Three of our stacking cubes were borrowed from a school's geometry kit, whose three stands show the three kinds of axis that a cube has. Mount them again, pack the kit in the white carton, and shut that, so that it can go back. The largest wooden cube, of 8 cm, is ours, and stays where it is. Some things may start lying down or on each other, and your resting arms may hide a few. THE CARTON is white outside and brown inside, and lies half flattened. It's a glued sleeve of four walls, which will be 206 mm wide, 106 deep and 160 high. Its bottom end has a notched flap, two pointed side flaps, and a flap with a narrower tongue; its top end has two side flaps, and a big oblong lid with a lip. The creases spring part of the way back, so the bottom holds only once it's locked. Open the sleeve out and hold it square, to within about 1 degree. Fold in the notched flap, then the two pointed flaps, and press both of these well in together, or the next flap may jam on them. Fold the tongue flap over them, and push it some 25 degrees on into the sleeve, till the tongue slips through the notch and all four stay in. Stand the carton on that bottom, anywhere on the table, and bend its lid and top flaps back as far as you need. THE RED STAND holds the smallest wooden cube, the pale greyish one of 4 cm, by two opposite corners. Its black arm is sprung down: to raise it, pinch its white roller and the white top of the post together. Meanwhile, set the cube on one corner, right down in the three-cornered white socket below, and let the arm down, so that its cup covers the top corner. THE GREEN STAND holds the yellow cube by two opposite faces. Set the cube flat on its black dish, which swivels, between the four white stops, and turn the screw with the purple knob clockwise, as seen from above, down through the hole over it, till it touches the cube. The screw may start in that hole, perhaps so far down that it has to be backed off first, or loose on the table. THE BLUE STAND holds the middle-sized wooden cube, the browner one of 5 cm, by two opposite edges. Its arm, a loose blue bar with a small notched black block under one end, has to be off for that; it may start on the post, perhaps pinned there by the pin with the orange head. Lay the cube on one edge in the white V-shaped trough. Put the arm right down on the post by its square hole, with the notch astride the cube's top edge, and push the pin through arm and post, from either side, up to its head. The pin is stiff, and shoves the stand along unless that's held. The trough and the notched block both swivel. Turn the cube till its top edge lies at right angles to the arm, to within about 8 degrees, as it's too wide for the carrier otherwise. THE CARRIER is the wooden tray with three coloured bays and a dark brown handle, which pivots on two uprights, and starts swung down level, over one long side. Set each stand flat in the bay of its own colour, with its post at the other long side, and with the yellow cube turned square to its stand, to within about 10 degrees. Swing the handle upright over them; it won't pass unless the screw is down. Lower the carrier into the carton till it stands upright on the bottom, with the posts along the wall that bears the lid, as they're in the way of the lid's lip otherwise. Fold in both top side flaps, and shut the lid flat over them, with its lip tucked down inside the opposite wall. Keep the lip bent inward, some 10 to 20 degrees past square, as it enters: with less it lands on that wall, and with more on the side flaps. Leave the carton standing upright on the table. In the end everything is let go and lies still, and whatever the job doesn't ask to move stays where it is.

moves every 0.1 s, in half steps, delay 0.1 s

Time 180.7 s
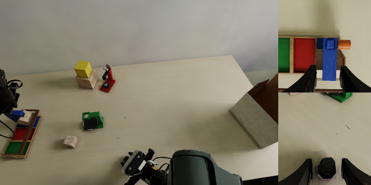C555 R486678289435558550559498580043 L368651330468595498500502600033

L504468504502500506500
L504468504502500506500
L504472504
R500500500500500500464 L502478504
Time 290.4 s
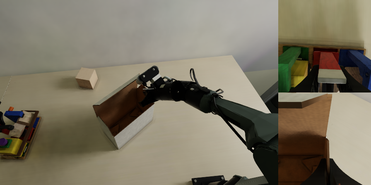C555 R506639345456575549573498568002 L358659314485599503497496600024

L500486504
L500490502
L500494500
hold
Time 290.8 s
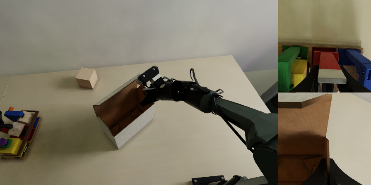C555 R506639345456575549573498568002 L358657315484599504497495600024

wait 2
L500516498500500502490
L500528496502500504490
L502532494
L500524496
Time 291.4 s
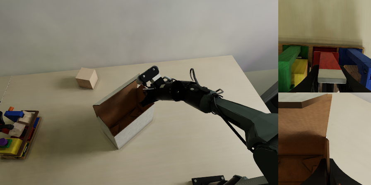C555 R506639345456575549573498568002 L358658314485599504497495600024

L498514498
L498512498
L498512496
L496510496
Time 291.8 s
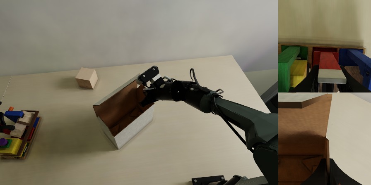C555 R506639345456575549573498568002 L358659314484599505497494600024

L496506496
L494504496
L490504495
L488504495
L486504495
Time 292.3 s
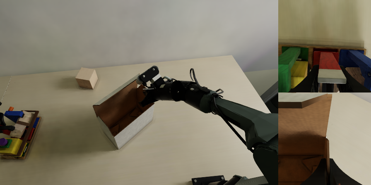C555 R506639345456575549573498568002 L358660314483598505496494600024

L490504497
L492504499
L498506502496502506490
L504506504493502511490
